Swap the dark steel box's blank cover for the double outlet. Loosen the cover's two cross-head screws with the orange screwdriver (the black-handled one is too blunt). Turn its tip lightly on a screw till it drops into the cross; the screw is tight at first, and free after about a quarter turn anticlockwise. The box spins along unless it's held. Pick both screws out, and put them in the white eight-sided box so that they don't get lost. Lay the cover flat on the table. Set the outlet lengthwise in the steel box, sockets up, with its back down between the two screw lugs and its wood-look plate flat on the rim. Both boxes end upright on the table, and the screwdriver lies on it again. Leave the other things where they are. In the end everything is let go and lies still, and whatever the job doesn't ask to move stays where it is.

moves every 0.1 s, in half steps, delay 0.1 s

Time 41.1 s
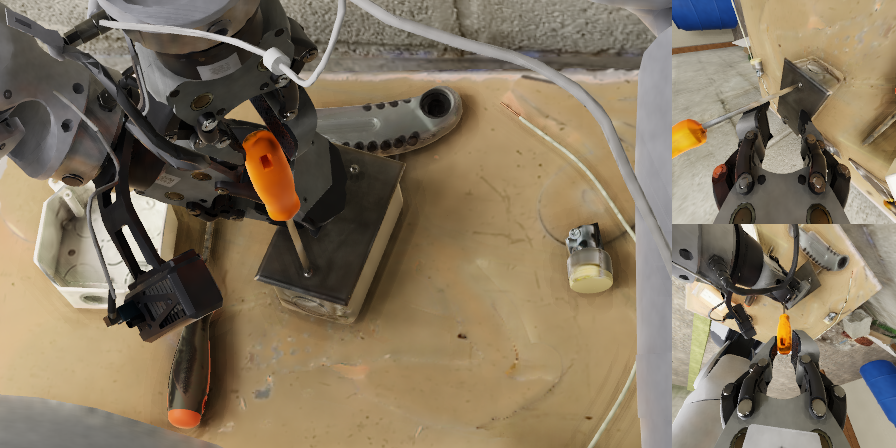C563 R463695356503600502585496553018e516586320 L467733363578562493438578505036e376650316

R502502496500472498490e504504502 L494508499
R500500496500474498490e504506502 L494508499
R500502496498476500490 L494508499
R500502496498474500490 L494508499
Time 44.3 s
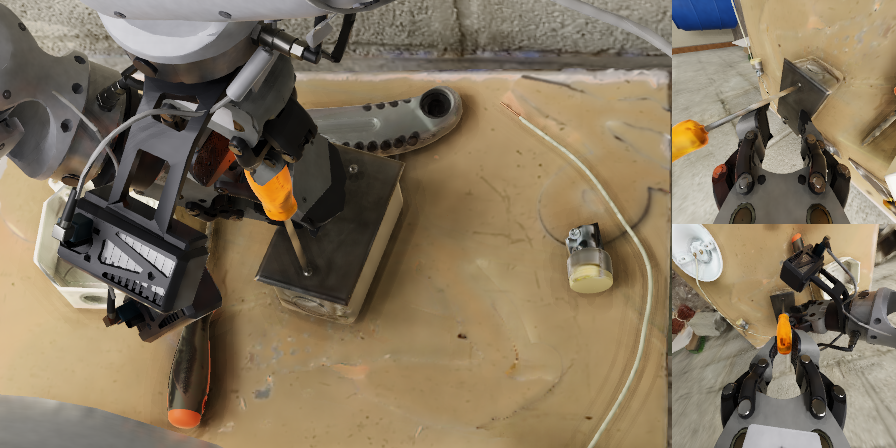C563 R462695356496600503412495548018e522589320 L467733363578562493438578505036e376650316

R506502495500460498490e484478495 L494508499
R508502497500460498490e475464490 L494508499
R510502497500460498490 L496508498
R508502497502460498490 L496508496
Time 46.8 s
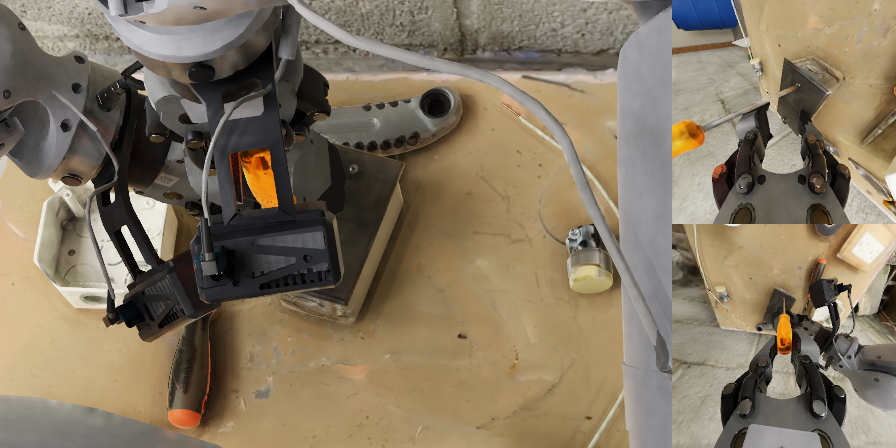C563 R463694355496600501400496494019e514580318 L467733363578562493438578505036e376650316

R496498502500534500490 L494508497
R496494502500534500490e492492497 L496508496
R494494503500526502490e481484494 L496508498
R494494505502518500490 L494508497
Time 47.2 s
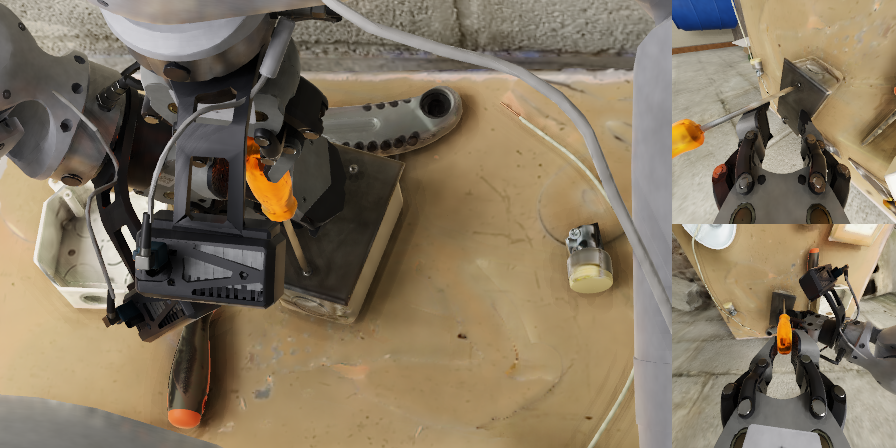C563 R463694355496600501402496518018e515581318 L467733363578562493438578505036e376650316

R498494502502508500490 L494508497
R502494500e483480491 L496508496
R503494506e477478490 L496508498
R503492510 L494508499
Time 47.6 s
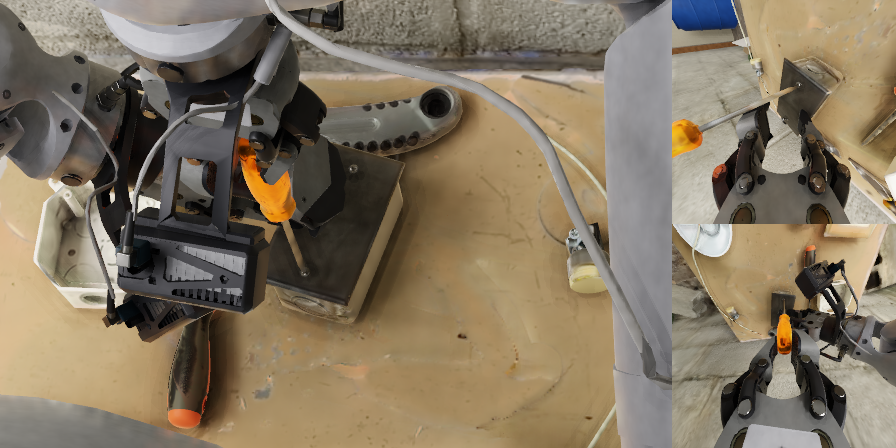C563 R463694355495600501403495524018e513579317 L467733363578562493438578505036e376650316

R503488512502508498490 L494508497
R505484514502514498490 L496508496
R514482527502526498490 L496508498
R523484538502536498490e492490495 L494508499
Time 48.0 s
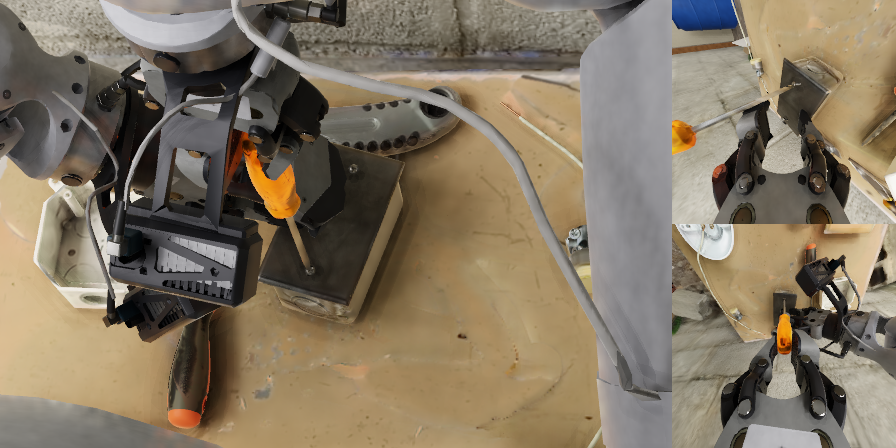C563 R464693356497600500405497531018e511577316 L467733363578562493438578505036e376650316

R530488544504540498490e490490495 L494508497
R534488543506540495490 L494508497
R534490545504540498490 L494508499
R534492541502540500490 L494508499
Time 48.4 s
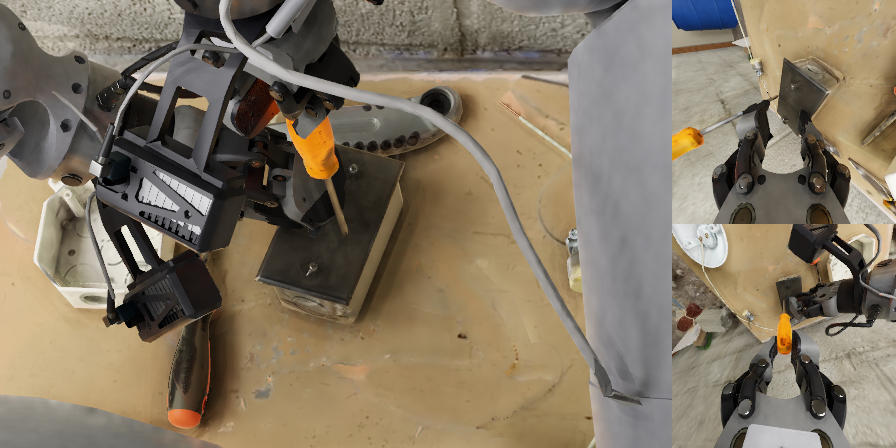C563 R470691362499600501418498557018e511577316 L467733363578562493438578505036e376650316

R534496541502540500490 L496508496
R536498539502540500490e492500501 L496508496
R536498539502540500490e492502501 L494508499
R538496541504538496490 L494508499
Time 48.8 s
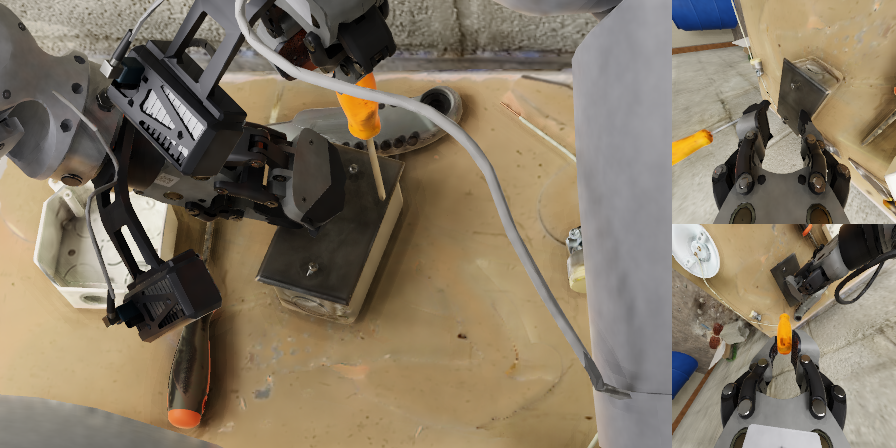C563 R477691368498600501438498578018e511578316 L467733363578562493438578505036e376650316

R536494541504540498490 L496508496
R535498537502540498490 L496508496
R538498539502540498490 L494508499
R536498539502538498490 L494508499
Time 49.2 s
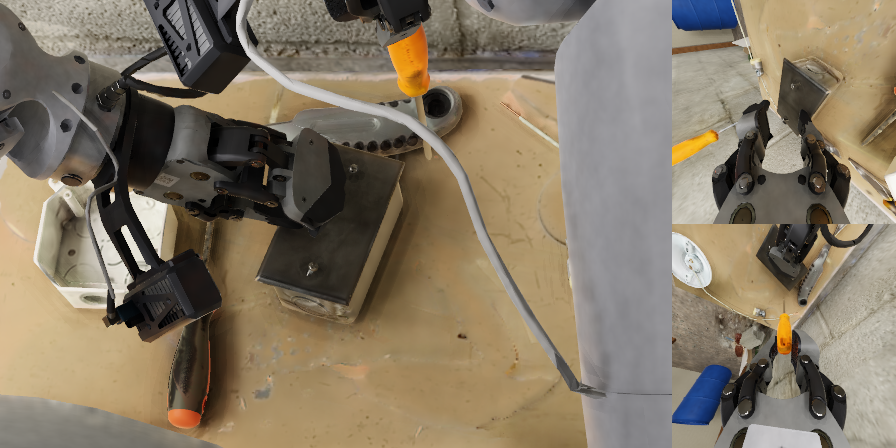C563 R484691374500600502463498593018e511579317 L467733363578562493438578505036e376650316

R537500537502538498490e517520511 L496508496
R535500535502540500490e523524510 L496508496
R525500528500540502490 L494508499
R522498524502540500490 L494508499
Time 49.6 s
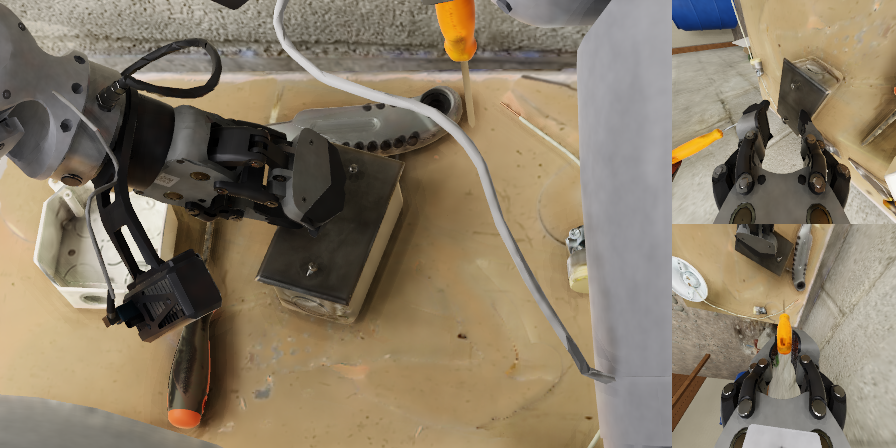C563 R491692380501600502491499600018e513583319 L467733363578562493438578505036e376650316

R520498520502540500490 L496508496
R517498515502538502490e531510505 L496508496
R517496509503538506490e544504502 L494508499
R512496499501540512490 L494508499
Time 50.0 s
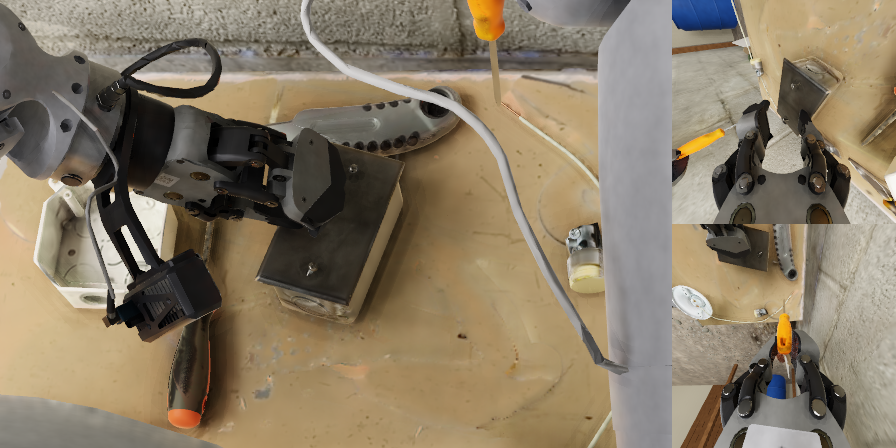C563 R495692383501600503520497598018e515585319 L467733363578562493438578505036e376650316

R516498495503540510490 L496508496
R516494497505538508490 L496508496
R515494493505538508490 L494508499
R515494493505538508490e543484490 L494508499
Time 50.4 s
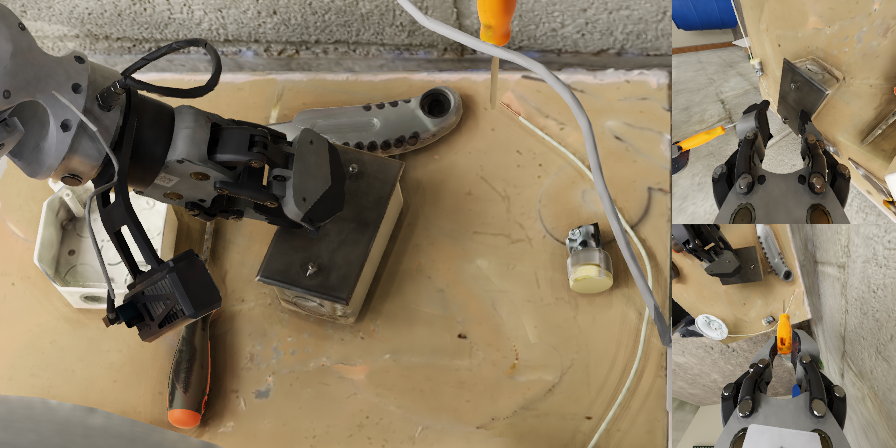C563 R497693381495600506547497588018e522583318 L467733363578562493438578505036e376650316

R513494489505538510490e545484488 L496508496
R509494487505540510490 L496508496
R507498485507538507490 L494508499
R505500484507538507490 L494508499
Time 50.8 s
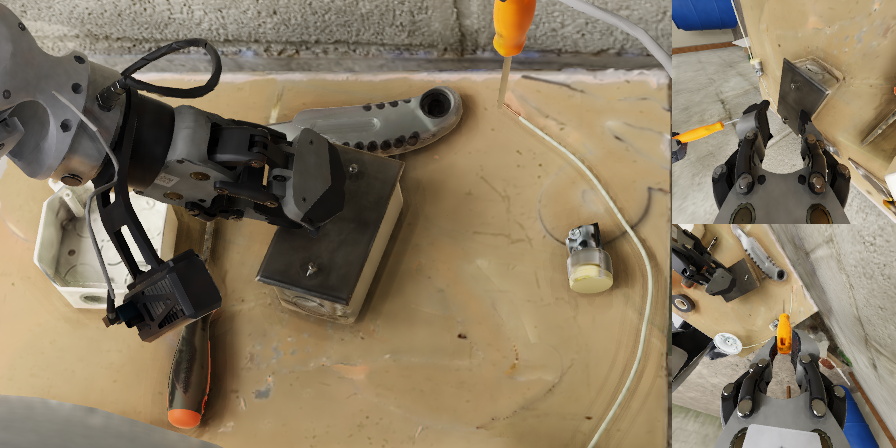C563 R499693379492599512570497571018e529580316 L467733363578562493438578505036e376650316

R502506482507534507490 L496508496
R501510486507528505490e529500491 L496508496
R499510488504524504490e526504496 L494508499
R497504492500514504490 L494508499
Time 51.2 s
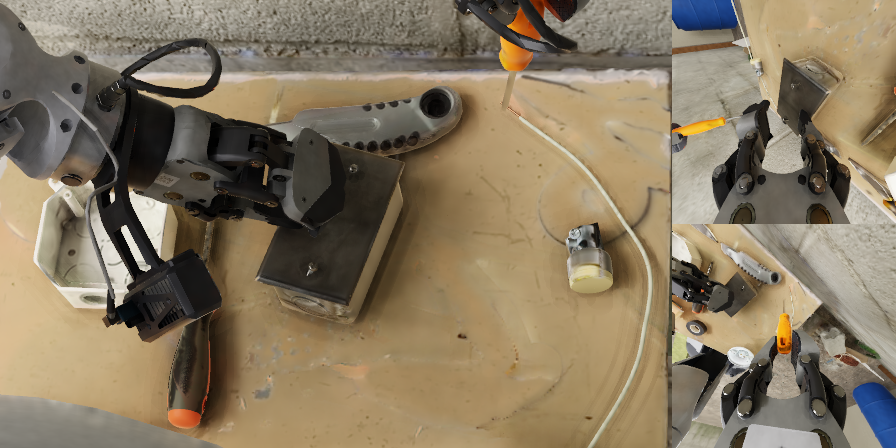C563 R500695376492598519585497552018e533578315 L467733363578562493438578505036e376650316

R495504490500510504490 L496508496
R495506492504514502490 L496508496
R495510490504518502490 L494508499
R495508490502518504490 L494508499
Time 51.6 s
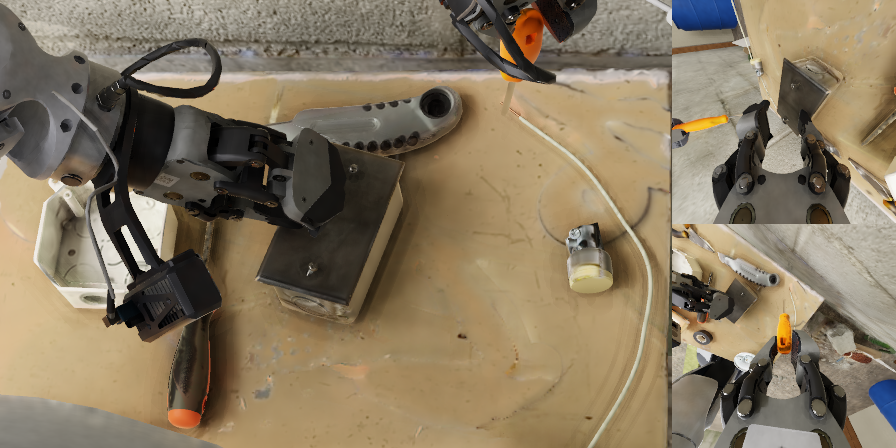C563 R500697375493597522590497543018e536579314 L467733363578562493438578505036e376650316

R497506492500512504490 L496508496
R497502494 L496508496
L494508499
R496496500 L494508499
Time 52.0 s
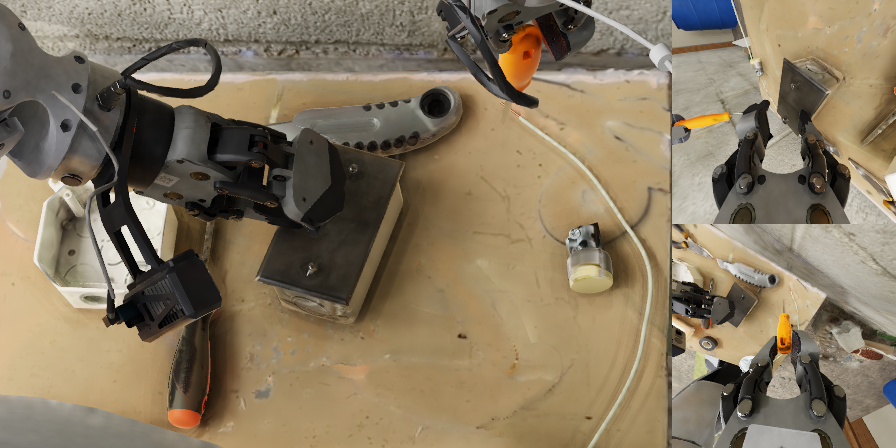C563 R499699374493597523593498537018e537579314 L467733363578562493438578505036e376650316

R498496500 L496508496
L496508496
L496508498
L494508499
L494508497
L496508496
L496508496
L494508499
L494508499
L496508496
R498506498502508500490 L496502498500498502485
R495510494504516500490 L496496498500498502485
R491520485506526501490 L500480500500500502491
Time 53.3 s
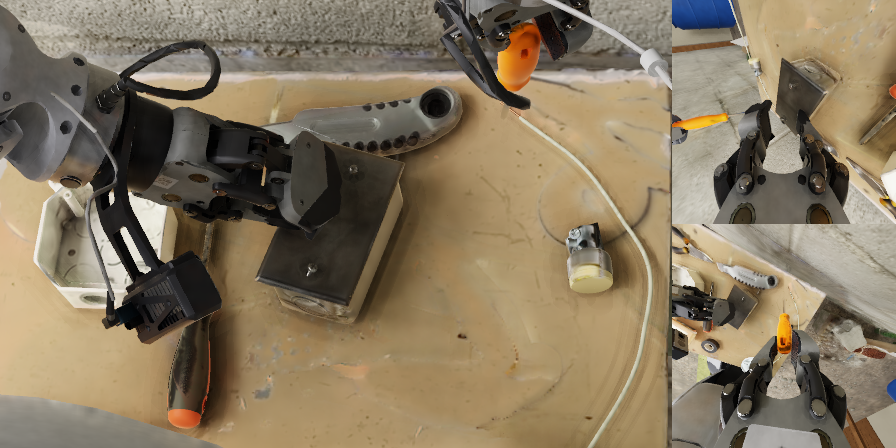C563 R499698374494597525595497533018e537580314 L466733363577563493437578504027e375649316

R490528479506534503490 L508464503
R488532473506534503490 L504462504503504508500
R486532473506534503490 L498468502505504516500
R486532477504526502490e519542508 L492476497508508523500
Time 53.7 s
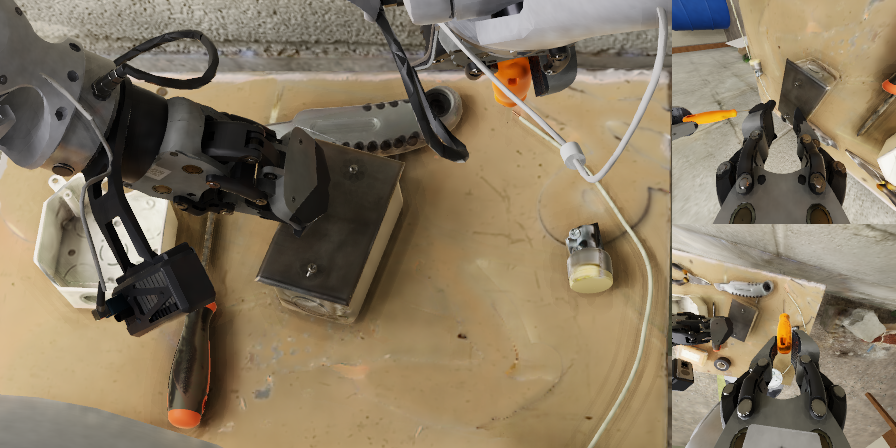C563 R497703371500595532600497508018e539583315 L465729362573568493432574505022e372647317

R490532483502516502490e515540509 L487486491509510529500
R492530479500506502490 L485490491509510531500
R497530468 L485488489509510531500
R498534452 L485488489509510531500e507454532
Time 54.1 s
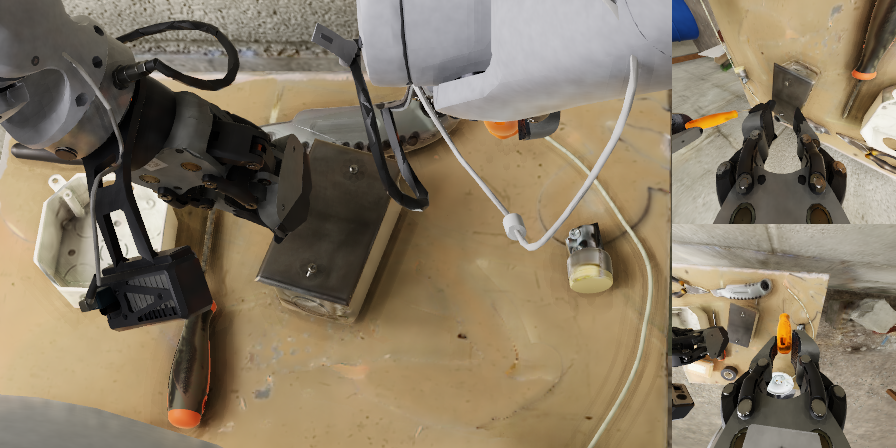C563 R496708368503594534600498498018e541589316 L460728361556583493418556512022e371641320

R500538438 L485490489509510531500e515450537
R499548426 L483490491509512533500
R501556422494500501490 L489490489509512531500
R504560429 L491490489509512531500
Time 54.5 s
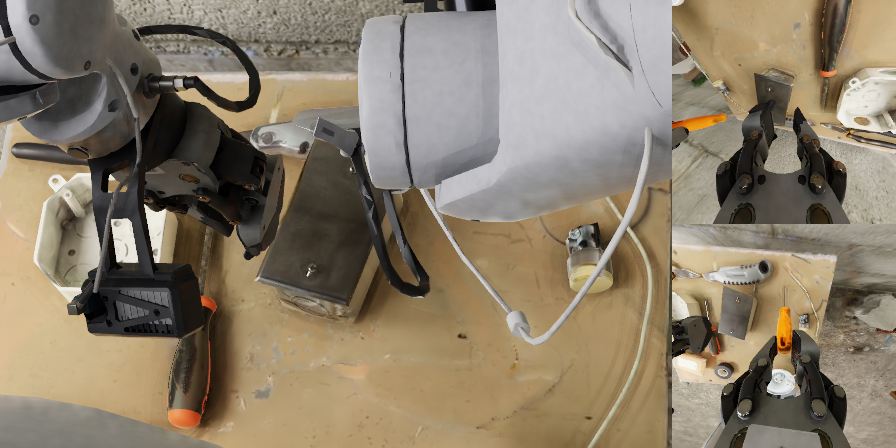C563 R495714358502594535600498499019e543593316 L454728359533594495408533520022e374633326

R504562435 L489492489507512532500e543450534
R503566442 L491490489507510530500e549446534
R501568446 L486490495509510531500
R502572452 L493494493506508522500
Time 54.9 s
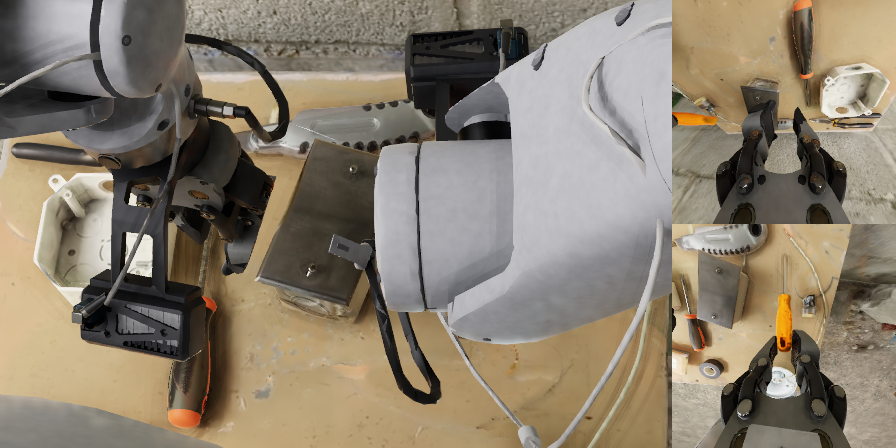C563 R495723349502594535600498499019e545600317 L450727357513599497404513526022e380626331

R502570460 L501494494503506512500
R502550474 L502496498503504506500e519474510
R500542482 L506496499e517472511
R499540486 L504494502
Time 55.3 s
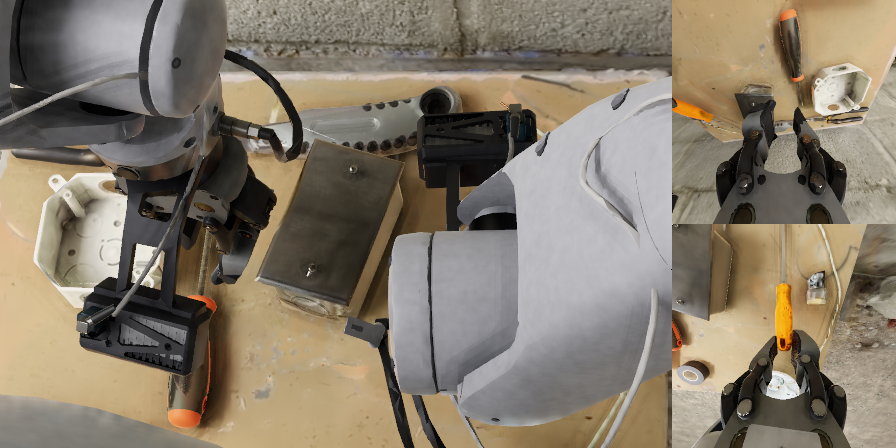C563 R495735342502594534600498498019e544610318 L447726356501600500404501529022e386622333

R501540486 L506496499
R501532488 L508496497
R501526490 L506498499
R501522492 L504498500
